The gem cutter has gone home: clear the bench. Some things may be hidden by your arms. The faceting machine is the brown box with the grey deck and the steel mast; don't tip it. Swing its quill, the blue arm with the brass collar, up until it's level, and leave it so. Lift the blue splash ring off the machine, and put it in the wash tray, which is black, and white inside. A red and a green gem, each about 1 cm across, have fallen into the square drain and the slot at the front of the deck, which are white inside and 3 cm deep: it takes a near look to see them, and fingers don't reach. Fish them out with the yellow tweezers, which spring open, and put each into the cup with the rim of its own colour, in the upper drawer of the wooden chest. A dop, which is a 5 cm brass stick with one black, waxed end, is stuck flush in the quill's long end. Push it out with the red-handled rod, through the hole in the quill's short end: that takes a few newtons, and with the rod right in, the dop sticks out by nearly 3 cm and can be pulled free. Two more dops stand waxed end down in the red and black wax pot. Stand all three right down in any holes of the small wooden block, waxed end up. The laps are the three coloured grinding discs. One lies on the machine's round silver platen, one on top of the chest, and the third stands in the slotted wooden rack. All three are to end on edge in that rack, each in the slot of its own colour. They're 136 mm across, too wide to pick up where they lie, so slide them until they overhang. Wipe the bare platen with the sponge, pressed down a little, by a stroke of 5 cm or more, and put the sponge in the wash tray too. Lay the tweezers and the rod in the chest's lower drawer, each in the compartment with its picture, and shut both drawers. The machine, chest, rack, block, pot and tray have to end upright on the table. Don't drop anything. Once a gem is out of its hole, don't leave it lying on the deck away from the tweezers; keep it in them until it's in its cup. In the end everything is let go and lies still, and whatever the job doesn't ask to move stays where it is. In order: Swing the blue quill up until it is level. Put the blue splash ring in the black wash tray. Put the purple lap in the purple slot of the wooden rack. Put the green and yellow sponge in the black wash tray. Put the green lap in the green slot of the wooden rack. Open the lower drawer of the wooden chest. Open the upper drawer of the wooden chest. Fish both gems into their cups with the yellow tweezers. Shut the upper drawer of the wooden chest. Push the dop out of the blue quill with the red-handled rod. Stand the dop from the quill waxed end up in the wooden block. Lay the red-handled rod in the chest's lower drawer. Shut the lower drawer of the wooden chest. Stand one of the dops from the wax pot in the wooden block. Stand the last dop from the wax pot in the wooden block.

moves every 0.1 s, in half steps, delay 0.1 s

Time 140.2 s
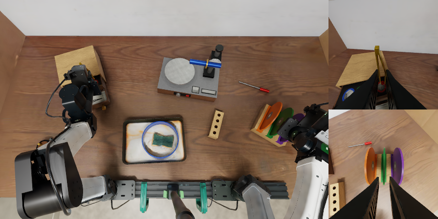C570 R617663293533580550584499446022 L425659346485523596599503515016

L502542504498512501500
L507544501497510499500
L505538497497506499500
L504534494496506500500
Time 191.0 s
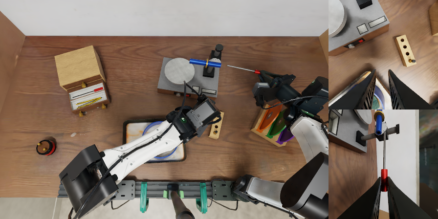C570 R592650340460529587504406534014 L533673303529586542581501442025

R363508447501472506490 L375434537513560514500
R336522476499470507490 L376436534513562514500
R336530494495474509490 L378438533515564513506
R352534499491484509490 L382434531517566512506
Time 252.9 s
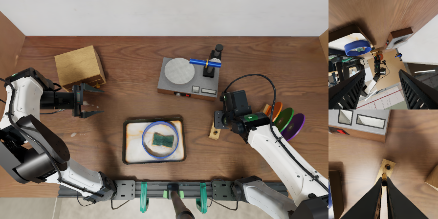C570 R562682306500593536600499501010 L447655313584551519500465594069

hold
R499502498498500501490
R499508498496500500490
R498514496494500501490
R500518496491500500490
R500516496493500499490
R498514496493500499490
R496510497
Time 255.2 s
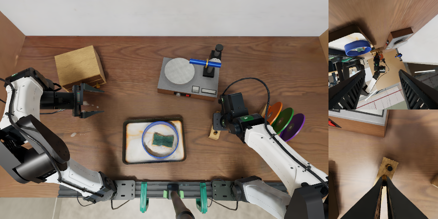C570 R562689305500594534600499501010 L447655313584551519500465594069

R500508500504500503514
R500504500504500503512
R500502500504500503510
hold
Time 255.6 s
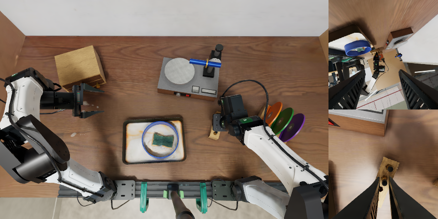C570 R562690305500594535600500501019 L447655313584551519500465594069

hold
hold
R497488508506500504500
R495476518509500505500
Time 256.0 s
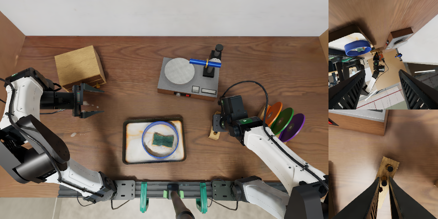C570 R562691305500593536600500501019 L447655313584551519500465594069

R494454525513500505500
R494432532518500505500
R505402533521500506512
R517382534524502504512
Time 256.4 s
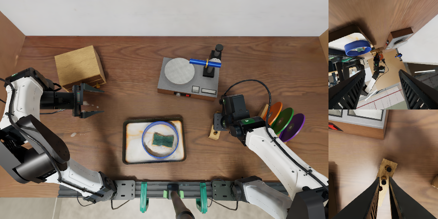C570 R563686306500592538600500500022 L447655313584551519500465594069

R535362530528500502530
R547350528530498498525
R547360524530494497531
R537376520526490498520
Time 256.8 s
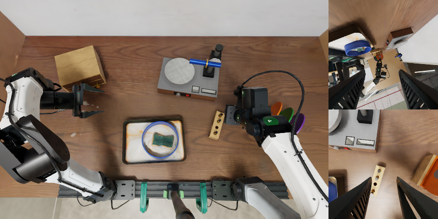C570 R570667309503587549600500494056 L447655313584551519500465594069

R519414511517488498518
R504440507511486499510
R494462505507486501506
R492470506505490502500
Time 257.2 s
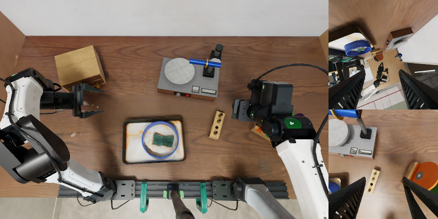C570 R575657310503584554600499496077 L447655313584551519500465594069

R492472506505492502500
R492472506505494502500
R492474506507494501500
R492476506505494502500
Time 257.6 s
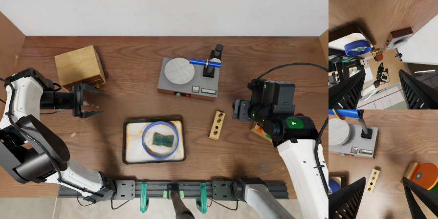C570 R575656310502584554600498498077 L447655313584551519500465594069

R494480505505496502500
R495486503
R496494502
hold
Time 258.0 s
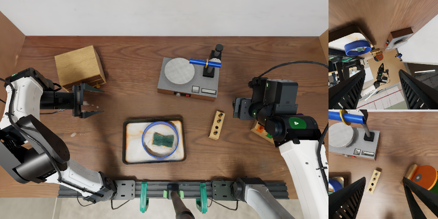C570 R575654311501583556600499500077 L447655313584551519500465594069

hold
hold
hold
hold
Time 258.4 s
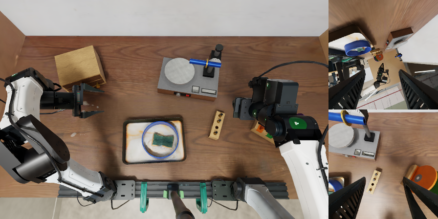C570 R574653311501583556600499500077 L447655313584551519500465594069

hold
hold
hold
hold
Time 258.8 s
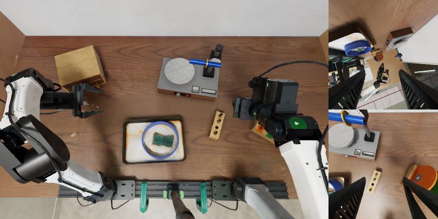C570 R574653311501583556600499500077 L447655313584551519500465594069

hold
hold
hold
hold
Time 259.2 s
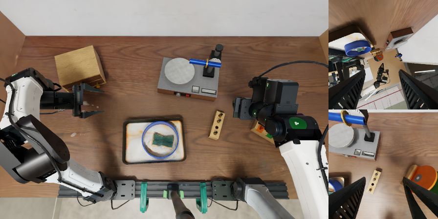C570 R574653311501583556600499500077 L447655313584551519500465594069

done
